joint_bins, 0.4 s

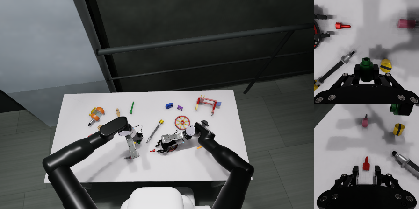R joints 52 34 -77 -70 31 -9 56, 385 -27 34, -17 80 -57, 98 20 0, 28. L joints -91 39 108 -91 9 -26 -61, 426 92 89, -1 -21 -98, -20 96 -21, 19. Camera 50 -2 1277, 46 -3 -89, -6 -100 0

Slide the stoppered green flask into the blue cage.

128 129 128 127 128 128 128 108 131 130 119 136 93 163 127 13
